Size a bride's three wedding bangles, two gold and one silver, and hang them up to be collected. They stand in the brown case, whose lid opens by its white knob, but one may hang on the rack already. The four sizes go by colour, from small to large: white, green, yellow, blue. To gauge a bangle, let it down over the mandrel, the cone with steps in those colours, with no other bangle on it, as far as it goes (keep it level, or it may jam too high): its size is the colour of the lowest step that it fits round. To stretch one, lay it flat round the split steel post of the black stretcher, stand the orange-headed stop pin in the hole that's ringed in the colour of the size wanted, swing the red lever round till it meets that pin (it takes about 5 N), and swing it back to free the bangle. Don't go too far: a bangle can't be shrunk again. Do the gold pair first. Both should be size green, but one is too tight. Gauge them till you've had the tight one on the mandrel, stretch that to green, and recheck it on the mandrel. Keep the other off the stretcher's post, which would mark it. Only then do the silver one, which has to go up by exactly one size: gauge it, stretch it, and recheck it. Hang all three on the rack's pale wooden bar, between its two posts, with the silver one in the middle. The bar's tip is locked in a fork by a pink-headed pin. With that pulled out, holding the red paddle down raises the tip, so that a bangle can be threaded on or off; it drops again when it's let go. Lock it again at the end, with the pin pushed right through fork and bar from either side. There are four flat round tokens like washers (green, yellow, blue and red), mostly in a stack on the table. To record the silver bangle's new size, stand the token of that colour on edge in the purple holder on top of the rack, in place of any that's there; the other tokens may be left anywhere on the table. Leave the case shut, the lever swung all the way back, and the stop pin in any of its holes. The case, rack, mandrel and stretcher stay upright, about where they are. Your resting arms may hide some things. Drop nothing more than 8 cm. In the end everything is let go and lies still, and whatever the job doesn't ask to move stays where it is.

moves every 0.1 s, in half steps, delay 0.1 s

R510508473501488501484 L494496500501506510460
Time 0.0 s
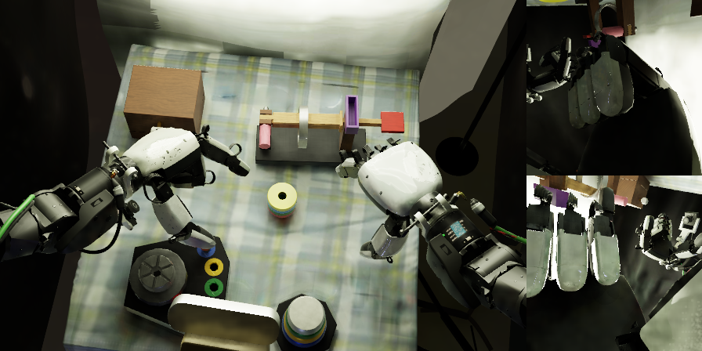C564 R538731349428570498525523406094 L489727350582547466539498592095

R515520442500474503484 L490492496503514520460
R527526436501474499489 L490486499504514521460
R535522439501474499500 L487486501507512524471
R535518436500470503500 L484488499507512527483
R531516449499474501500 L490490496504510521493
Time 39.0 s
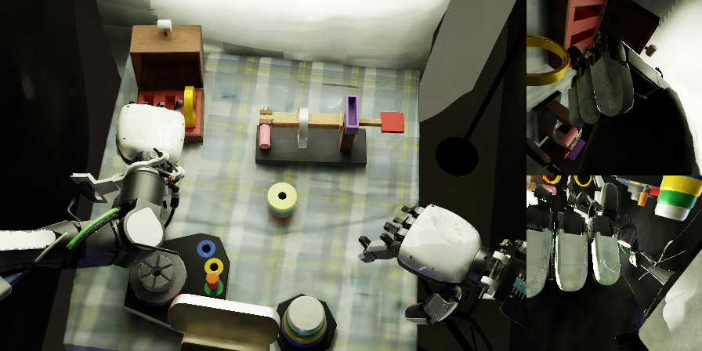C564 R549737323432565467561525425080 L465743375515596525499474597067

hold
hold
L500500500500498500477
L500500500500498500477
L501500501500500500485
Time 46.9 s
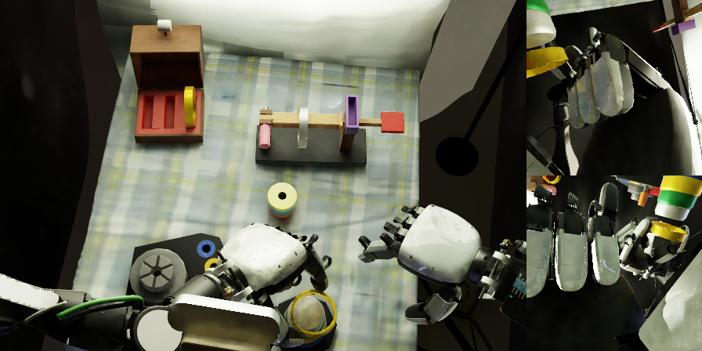C564 R549737323432565467561525425079 L517727312565568467546500589058

L499500504
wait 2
L493506501506500506500
L487512501508500511500
L492510500504500510500
L499506496
L503504494
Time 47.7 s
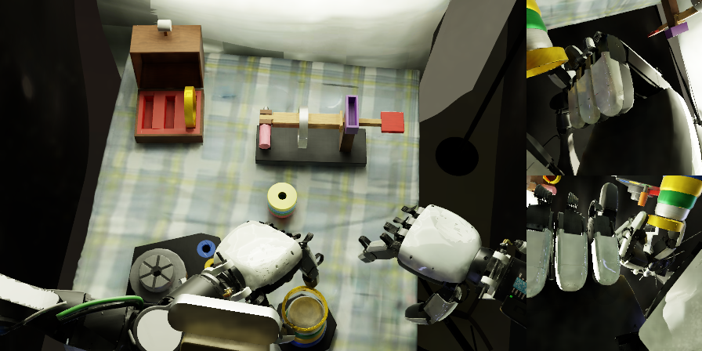C564 R549737323432565467561525425079 L515729314561573470545499589058

L503504497
L503506497
L503508497
L503512497
L503514497
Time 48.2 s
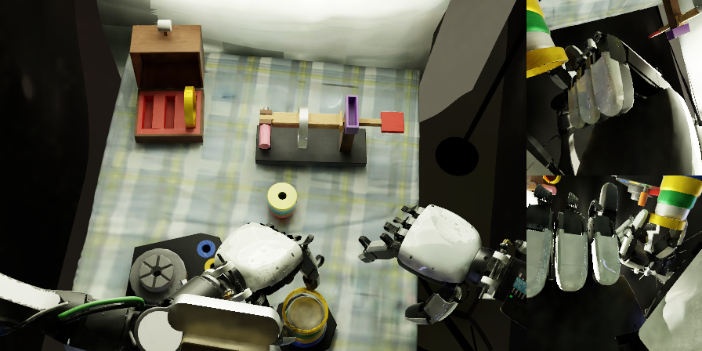C564 R549737323432565467561525425079 L515730314561573470545499589058

L503516497
L503518497
L503518497
L503516497
L501510499
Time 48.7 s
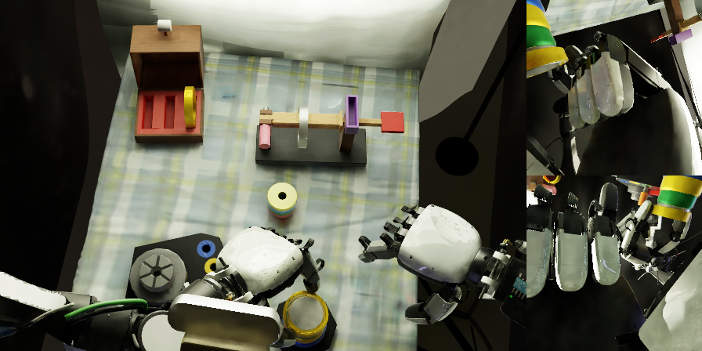C564 R549737323432565467561525425079 L515734314561573470546499589058

L501504499
hold
hold
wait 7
L500500500500500500520
L501500499500500500520
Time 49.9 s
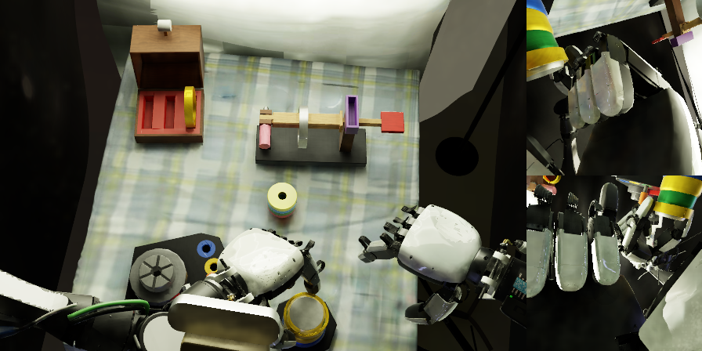C564 R549737323432565467561525425079 L516734313561573469546499589058

L501500499500500500513
L500500500500500500509
L499500499500500500507
L500500500500500500506
L499502501500500500505
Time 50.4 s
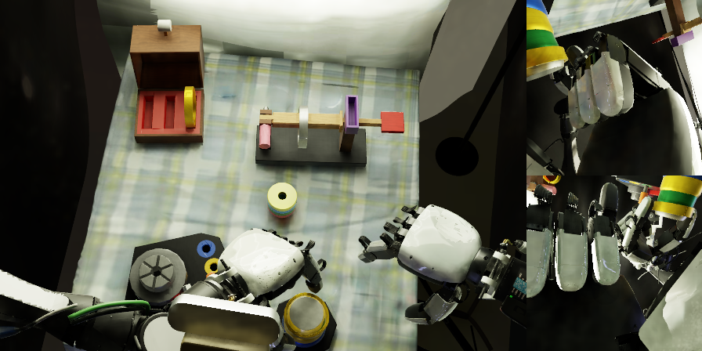C564 R549737323432565467561525425079 L516734313561573469546499589067

L500500500
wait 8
L503498500503510503500
L503496500504520507500
L507492501504524507500
L506490506504522504500
L501494507503512503500
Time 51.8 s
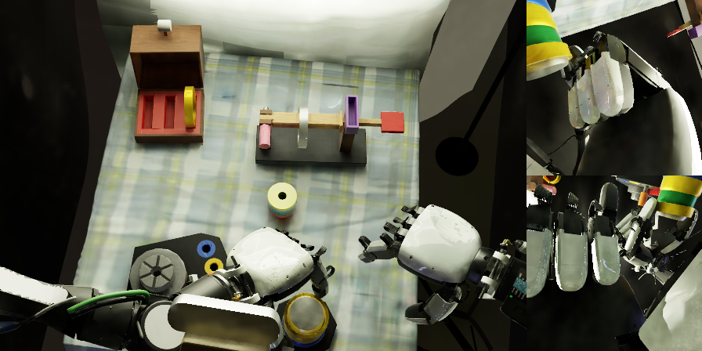C564 R549737323432565467561525425079 L517734312553576463557499582068

L499498507
L499500504
hold
L500498503500500500476
L500498503500500500476
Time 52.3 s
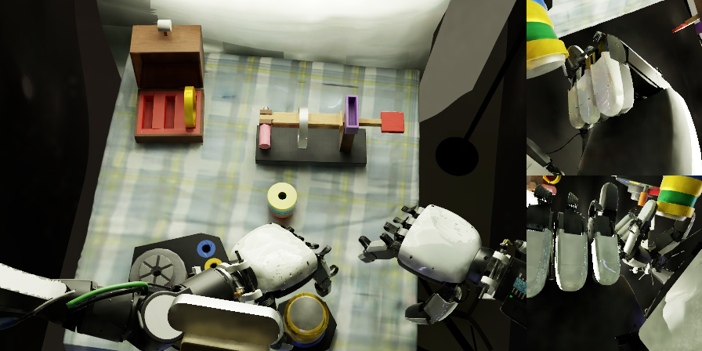C564 R549737323432565467561525425079 L517734313551577462560499580066

L500500503500500500484
L499502501500500500492
L499500501500500500492
L499500501500500500492
hold
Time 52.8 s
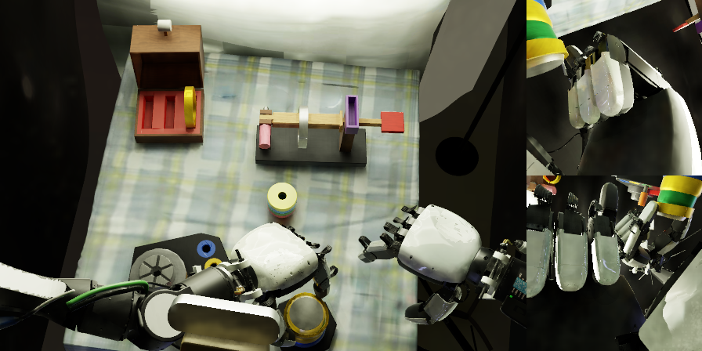C564 R549737323432565467561525425079 L517733313551577462561499580058

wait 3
L500474500
L501448496
L473452507500488497490
L445468516500474494490
L446490517500478497490
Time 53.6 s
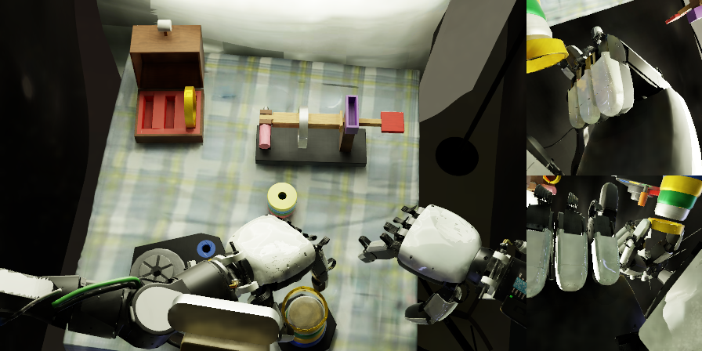C564 R549737323432565467561525425079 L515726314554576464557499582058

L442500518500478500490
L435502517500476500490
L432502514499476501490
L426502520500476503490
L424502520500476503490
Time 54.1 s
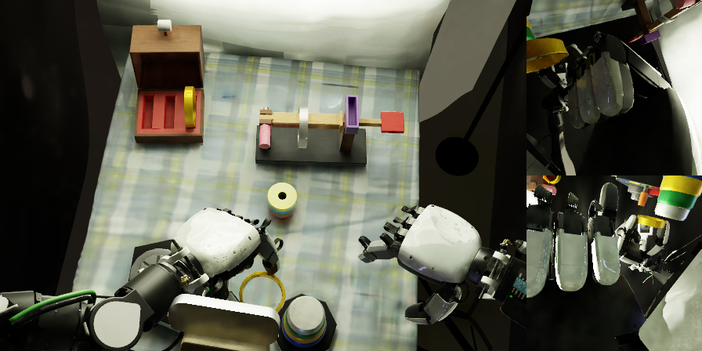C564 R549737323432565467561525425079 L500726318562575475539499592058

L424504520501476504490
L422504521501474504490
L422504521500474503490
L422504521499476504490
L424504520501476504490
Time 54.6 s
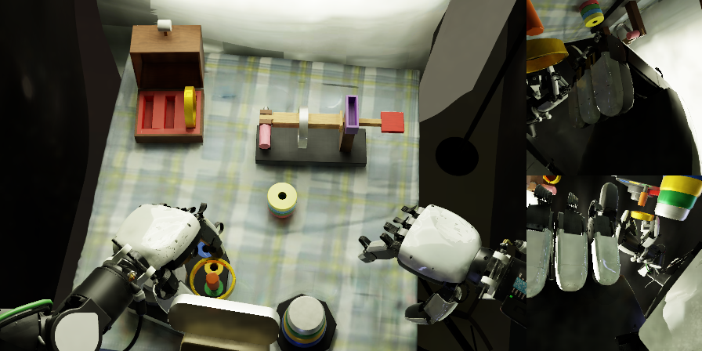C564 R549737323432565467561525425079 L483726323565575487519500598058

L431504518501476504490
L442508513500480503490
L456504510499484501490
L473504504500492503490
L482508504501494501490
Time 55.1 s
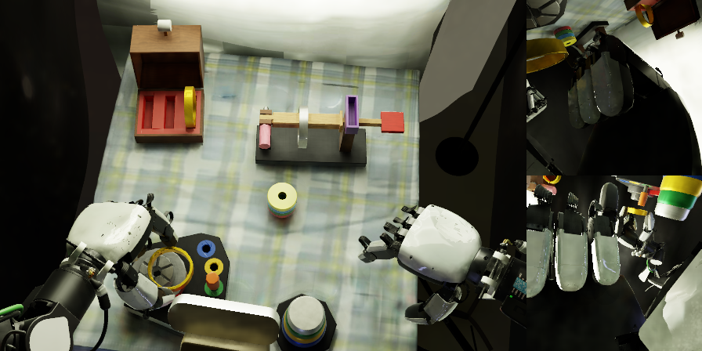C564 R549737323432565467561525425079 L470727327566575498503500600058

L483514503500494500490
L484516501
L487514501500496500490
L490514499
L492514497499496499490
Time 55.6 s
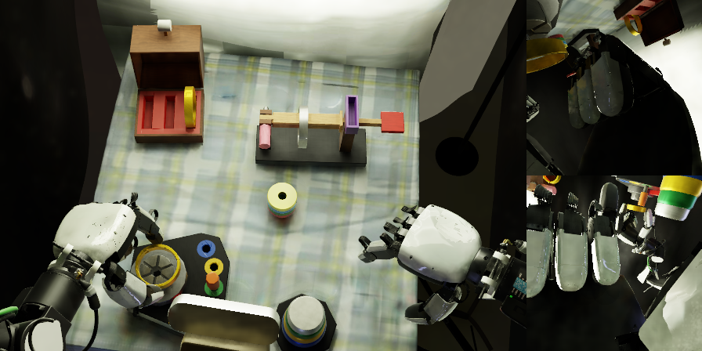C564 R549737323432565467561525425079 L466730328566575502498499600058

L492514500497496500490
L493512501500496500490
L499506499
L501504496
L504502496
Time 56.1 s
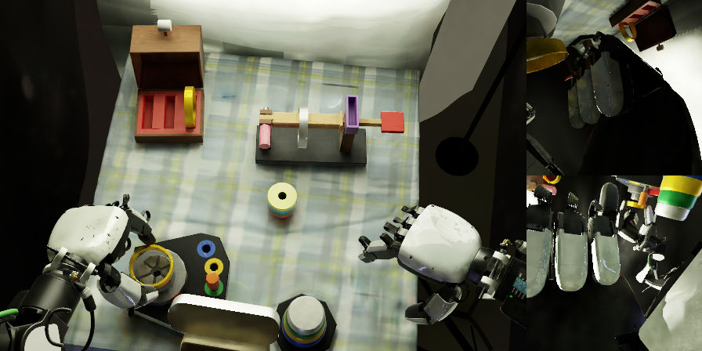C564 R549737323432565467561525425079 L464732328566575504495499600058

L504502496
L504502496
L504502496
L503500497
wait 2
L503502500494500500490
L506502500492500500490
L507500501
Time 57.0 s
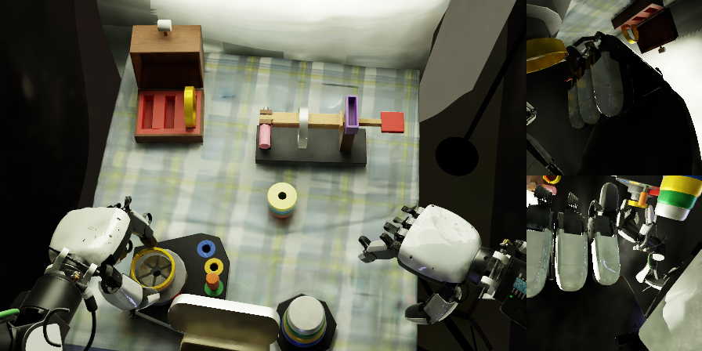C564 R549737323432565467561525425079 L464732328566575502495502600058

L503500503
L497506503
L497508503
L499510501
L500510500
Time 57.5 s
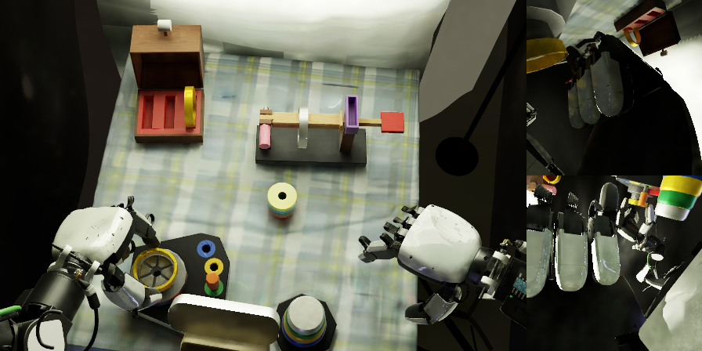C564 R549737323432565467561525425079 L465733328566575501495503600058

L500514500
L500516500
L500518500
L500514500
L500508500
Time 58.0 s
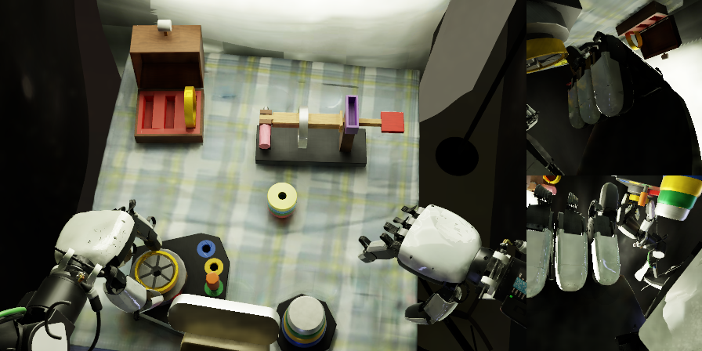C564 R549737323432565467561525425079 L465736328566575501495503600058

hold
hold
hold
hold
L500500500500500500521
L500500500500500500521
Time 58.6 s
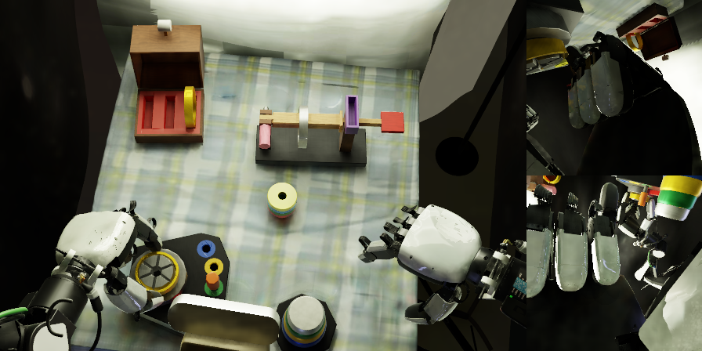C564 R549737323432565467561525425079 L465737328566575501495503600058

L500500500500500500513
L500502500500500500509
L500502500500500500507
L500500500499500499506
L500500500500500500505
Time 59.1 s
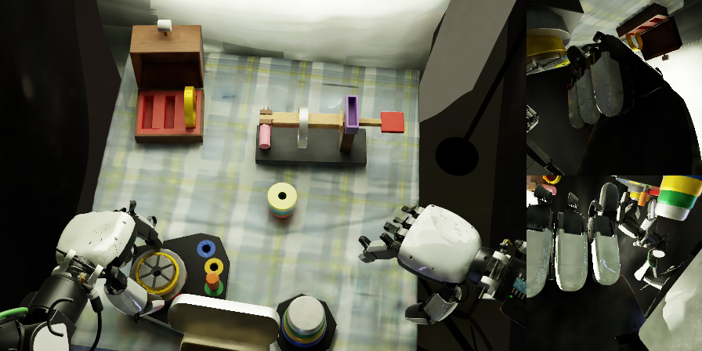C564 R549737323432565467561525425079 L465737328566575501495503600067

hold
hold
hold
L504478496499502501500
L507456493501506504500
L520450486504518510500
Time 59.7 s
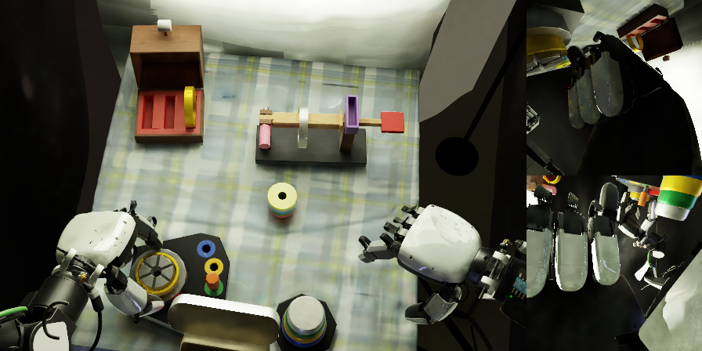C564 R549737323432565467561525425079 L465736327565576500496504600068

L528460477506526514500
L537468469504530513500
L538472465506532514500
L538476465504532513500
L541480462504532510500
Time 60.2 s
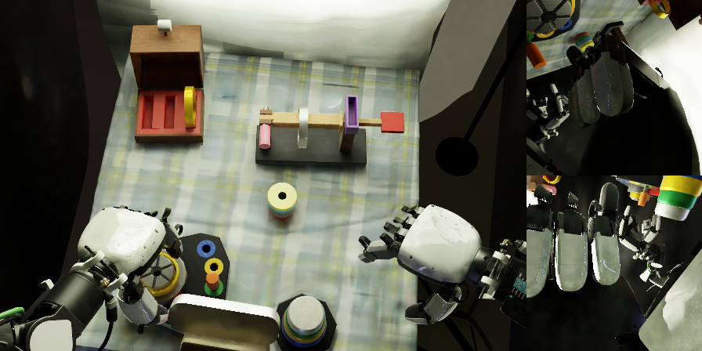C564 R549737323432565467561525425079 L471728321551586490521500598068

L541482462506534508500
L541486459504534510500
L541488459504534510500
L545488458504536507500
L541492459504536507500
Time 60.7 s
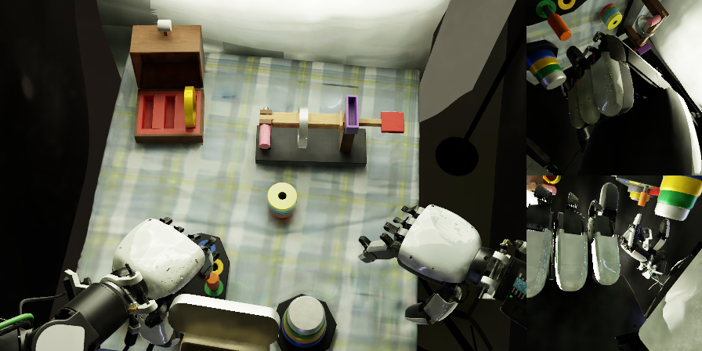C564 R549737323432565467561525425079 L479725313535592482548499588068

L538496462506536506500
L535498465507536507500
L531502466507536510500
L531504469506536508500
L530504470506536506500
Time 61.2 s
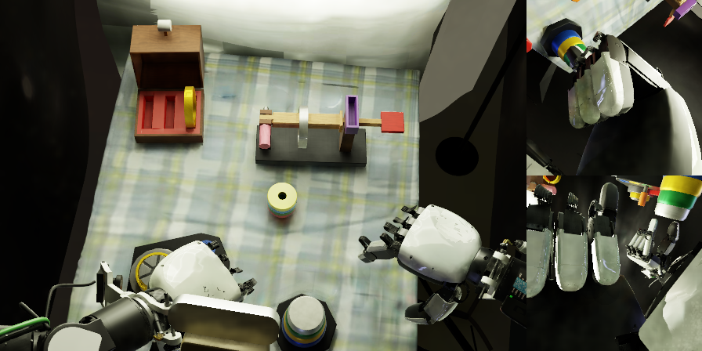C564 R549737323432565467561525425079 L486725306520596480572499569068

L521502479503522503500
L508510492500510500500
L503514500
L497520503500504503500
L499520501
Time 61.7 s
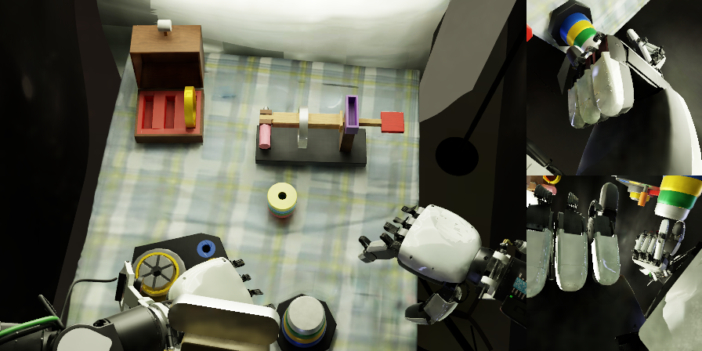C564 R549737323432565467561525425079 L489727303515597480581499558068

L500518500501504501500
L499518499
L499516499500504503500
L499510499
hold
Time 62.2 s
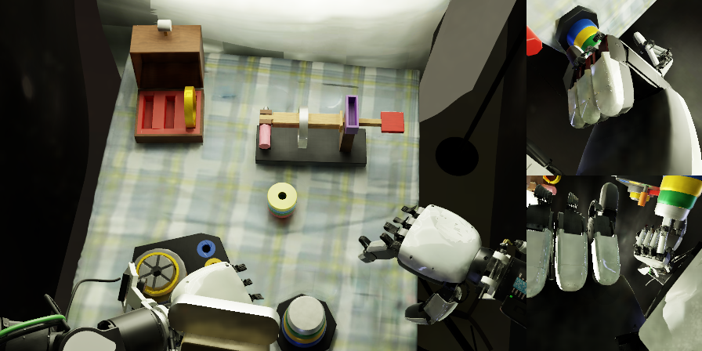C564 R549737323432565467561525425079 L489731303513597481583500556068

hold
hold
hold
L499510501499500499474
L497516503499498499474
L493518504499498501483
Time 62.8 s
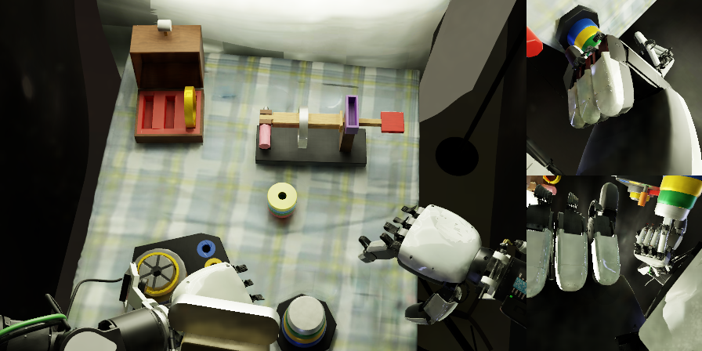C564 R549737323432565467561525425079 L489732303514597480583499555058

L496516504500500500494
L494514506
L494516506
L494516506
L497512506
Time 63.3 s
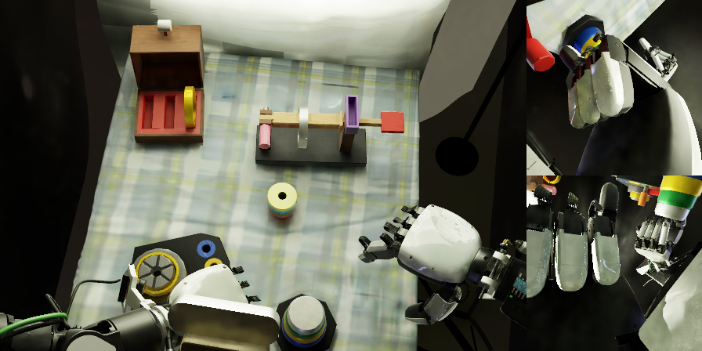C564 R549737323432565467561525425079 L488736304514597480583500555047

L497506503
hold
hold
hold
L501500501500500500460
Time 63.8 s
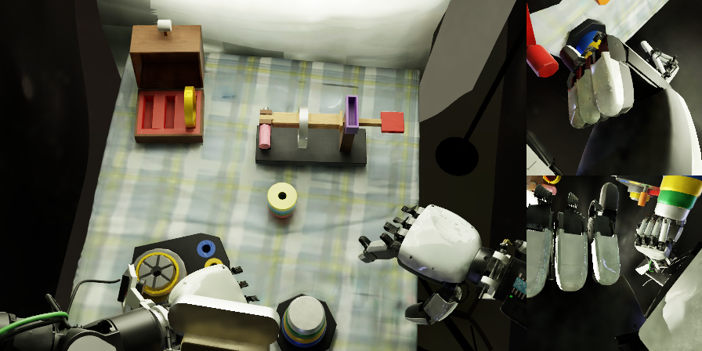C564 R549737323432565467561525425079 L488737304514597480583500555047

L501500501500500500460
L501500501500500500471
L500500500500500500485
L499500499500500500485
L500500500500500500485
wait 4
L513498513500484500490
L525496523501470501490
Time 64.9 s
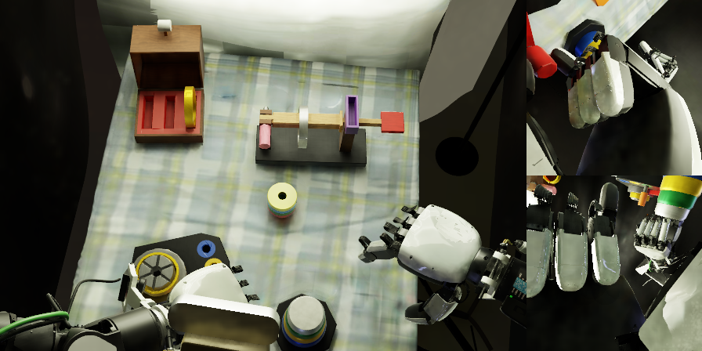C564 R549737323432565467561525425079 L488737305514597480582500557019

L534496534501464499490
L537498537503462497490
L533498538503464497490
L525498534503470497490
L523498531503476497490
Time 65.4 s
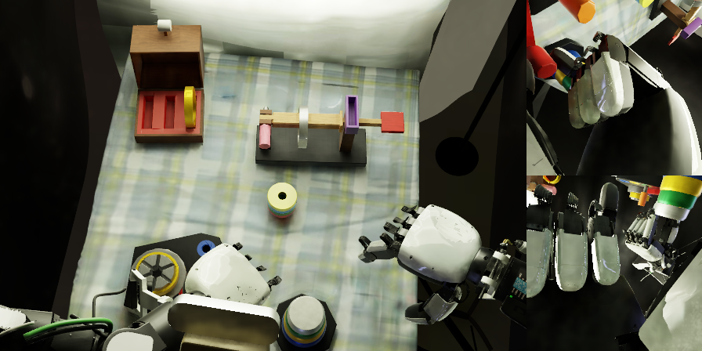C564 R549737323432565467561525425079 L493737311518597484562502579019

L518498530504480499490
L516498527504484499490
L514498525503486500490
L513498521503490500490
L513498521503490497490
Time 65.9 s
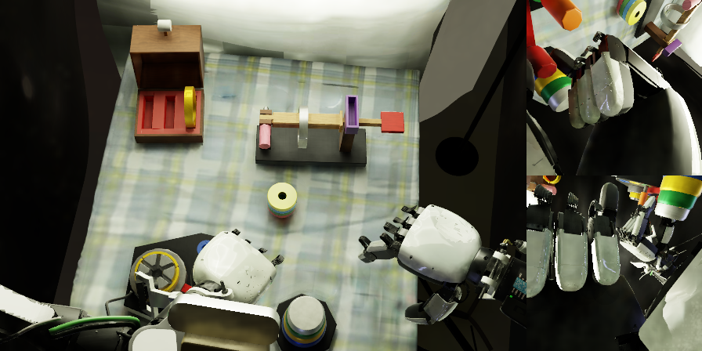C564 R549737323432565467561525425079 L495737315520597487549502587019

L511498523504488499490
L511498523504488499490
L509498517504494499490
L506498514
L506498511
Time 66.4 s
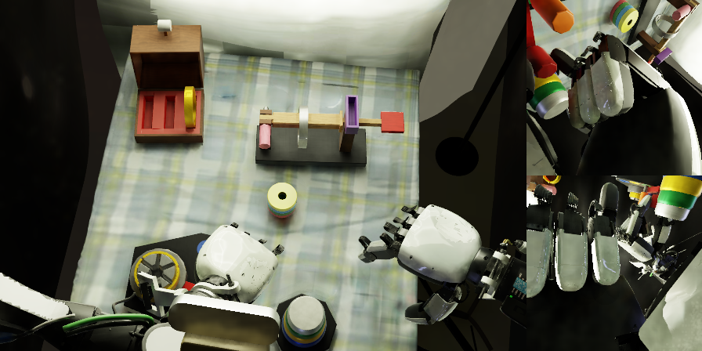C564 R549737323432565467561525425079 L496737318521597489542501591019

L506498511
L506498511
L504498507
L503498506
L503498506
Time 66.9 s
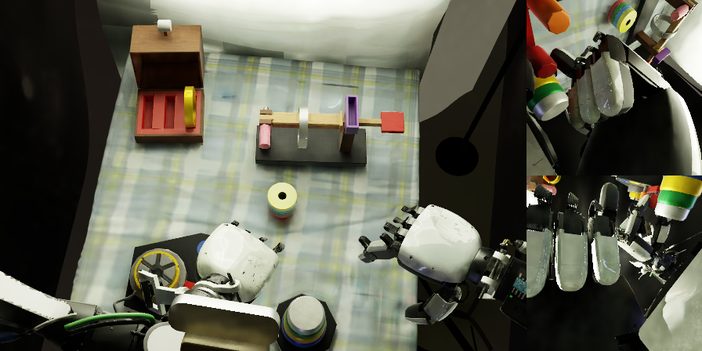C564 R549737323432565467561525425079 L497737319521597490542501591019

L503498503
L503498503
L503498503
L503498503
L503498503
L503498503
L503498503
hold
L503498503
L503498503
L494498486500516500490
L487500467500532500490
L479500453499540499490
L472500446496540501490
L466500449494538503490
L467500456496534501490
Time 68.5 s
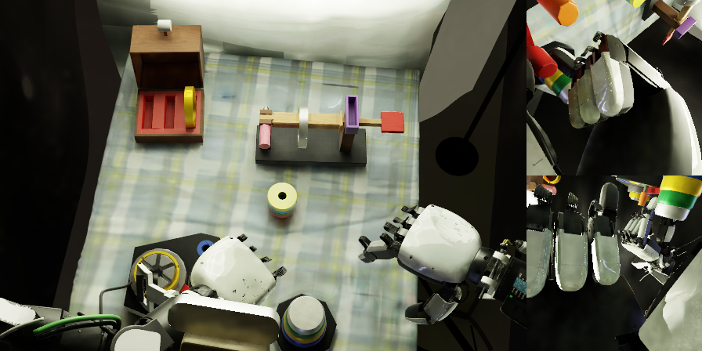C564 R549737323432565467561525425079 L494737313519597487565498576019

L473500465496524501490
L475500472496518504490
L477500475496516504490
L477500477497514503490
L480500480499510501490
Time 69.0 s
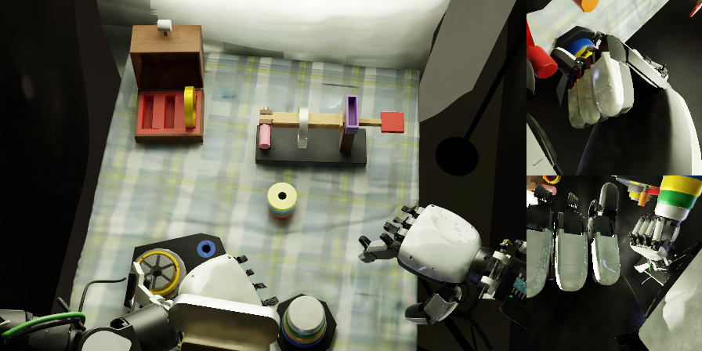C564 R549737323432565467561525425079 L490737307515597482579499561019

L480500483497510503490
L482500484497512503490
L480500486499512501490
L483500489499506501490
L487502493
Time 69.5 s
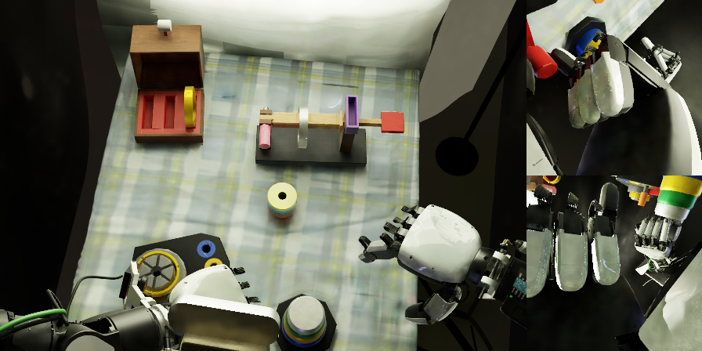C564 R549737323432565467561525425079 L488737305513597480586499552019

L492500494
L492500494
L492500494
L492500494
L492500494
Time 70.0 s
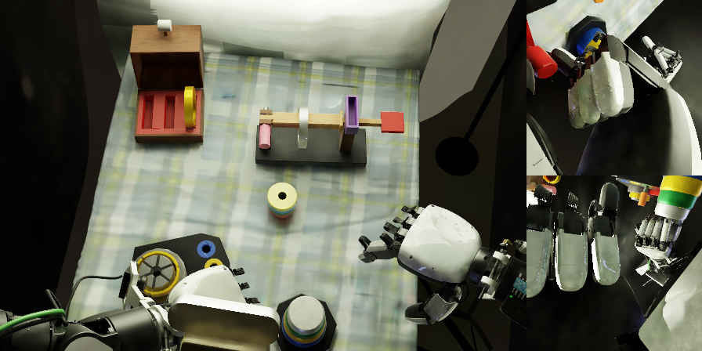C564 R549737323432565467561525425079 L488737304513597481586498551019

L493500496
L494500497
L496500499
L496500499
L496500499
L496500499
L496500499
L496500499
L496500499
L496500499
L496500499
L496500499499500501540
L496500499499500501540
L496500499499500501540
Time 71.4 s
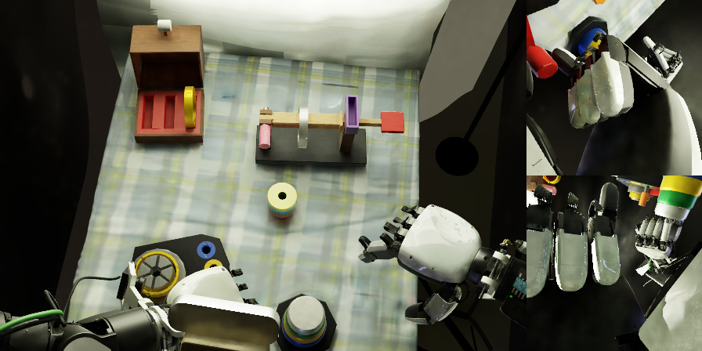C564 R549737323432565467561525425079 L486737304512597480586500552028

L506498497499500499540
L507498496499500499531
L506500497499502499521
L504500499501502499513
L501500499500500500509
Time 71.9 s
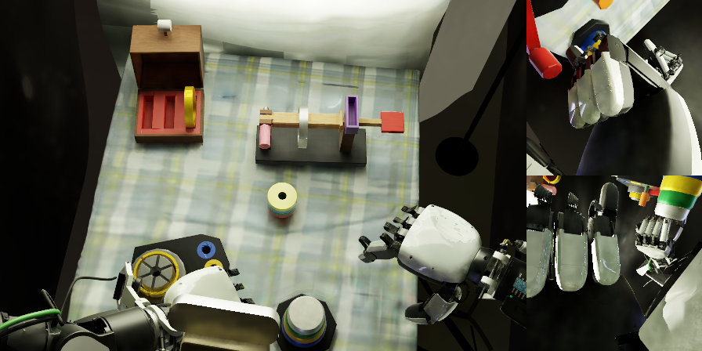C564 R549737323432565467561525425079 L486737304512597480586500552067

L501500499500500500507
L501500499500500500506
L501500499500500500505
hold
hold
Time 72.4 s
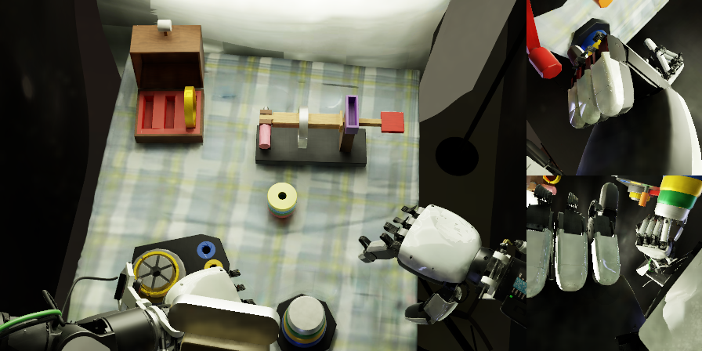C564 R549737323432565467561525425079 L486737304512597480586501552071

hold
L504474496
L507446490
L506440497500492494500
L497450508497480492500
L484472521496470493500
L480482531497464492500
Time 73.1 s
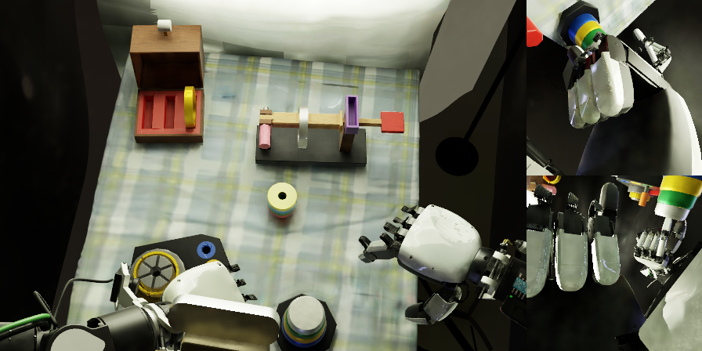C564 R549737323432565467561525425079 L487727302516596477581500558071

L472492537497462494500
L468496538497462494500
L468498538496462493500
L463498542496462493500
L462500544496462493500
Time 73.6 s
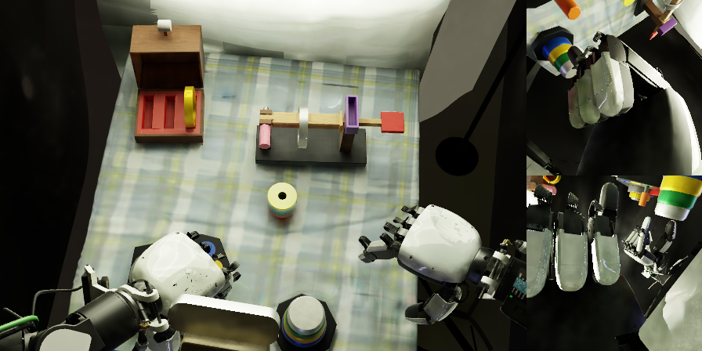C564 R549737323432565467561525425079 L482725310531593480559498581071

L458502545497460494500
L456504547499460493500
L458504542497462492500
L456506541499464493500
L459506541499462493500
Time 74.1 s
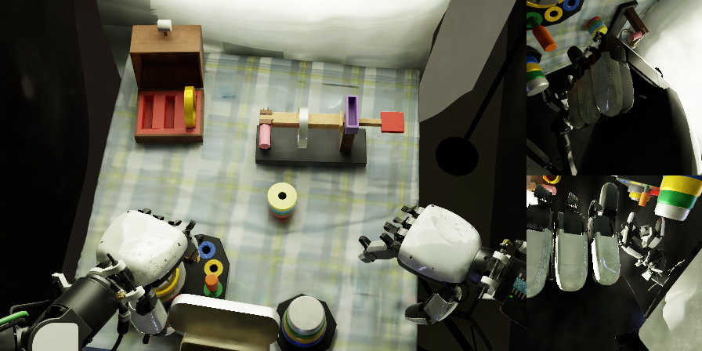C564 R549737323432565467561525425079 L474726319545588488529498596071

L472506525499476496500
L479506521499480496500
L477508520499478493500
L479508518499478493500
L483512514500484497500
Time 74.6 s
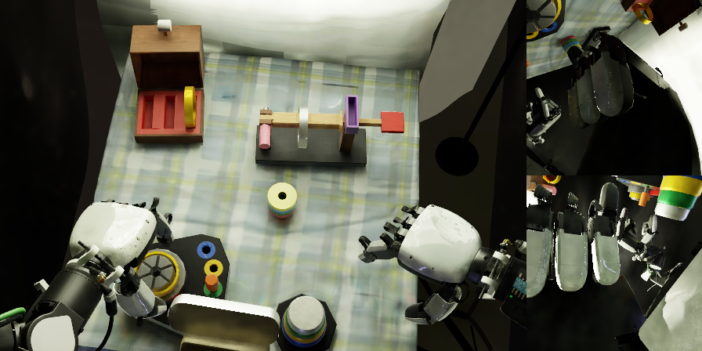C564 R549737323432565467561525425079 L468727325553585498507498600071

L490514510500490497500
L492516506499492499500
L490516507499492499500
L492514508499492499500
L492514506499494499500
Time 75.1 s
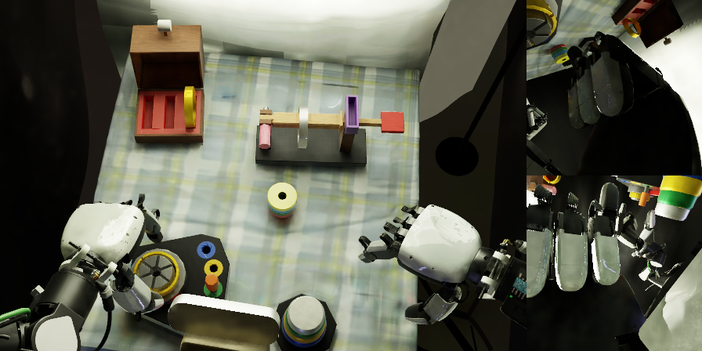C564 R549737323432565467561525425079 L466729327555583502497499600071

L496508504
L496506501
hold
hold
hold
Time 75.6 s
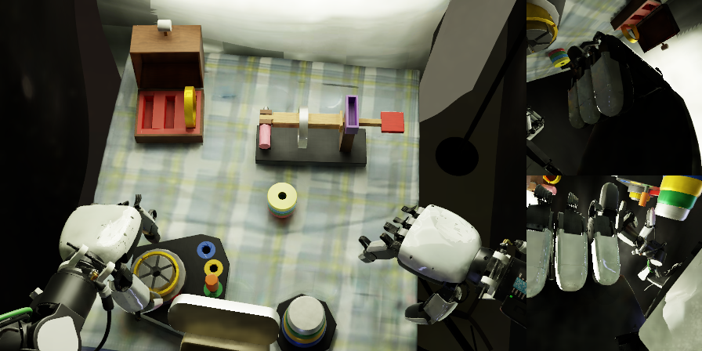C564 R549737323432565467561525425079 L465731328556583503495500600071

hold
L499510501
L501518501
L501520499
L503518497
L501516499
L500516500
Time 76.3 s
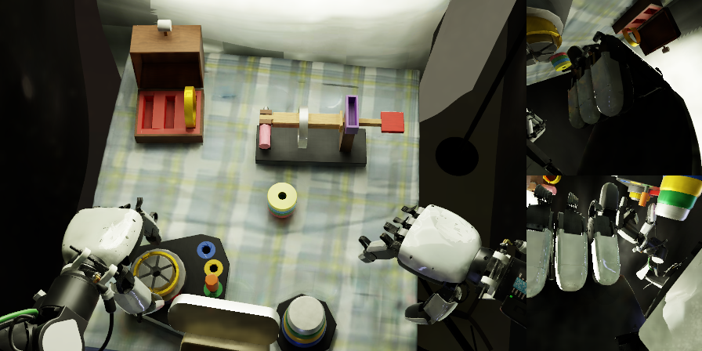C564 R549737323432565467561525425079 L465734328556583503495499600071

L500516500
L499514499
L499508499
hold
hold
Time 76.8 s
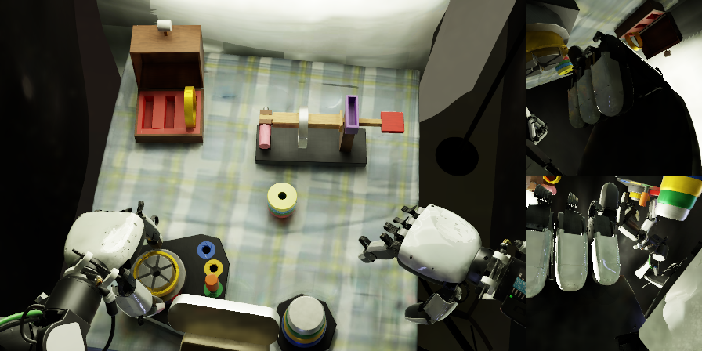C564 R549737323432565467561525425079 L465737328556583503495500600071

hold
L500500500500500500476
L500500500500500500476
L500500500500500500484
L500500500500500500493
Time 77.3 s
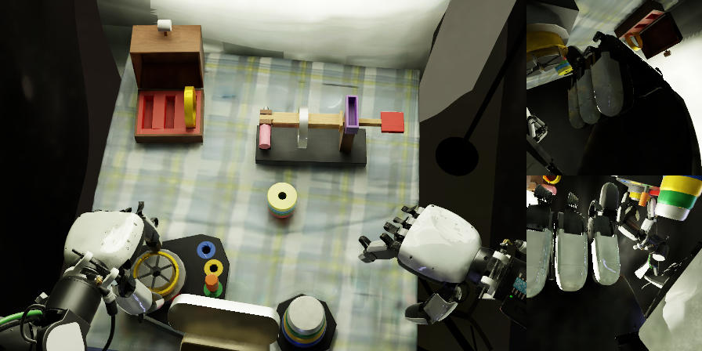C564 R549737323432565467561525425079 L465737328556583503495500600060

L500500500500500500493
L500500500500500500493
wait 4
L501474501
L501448501
L530446496501510499490
L555458490504522499490
L561474484500522497490
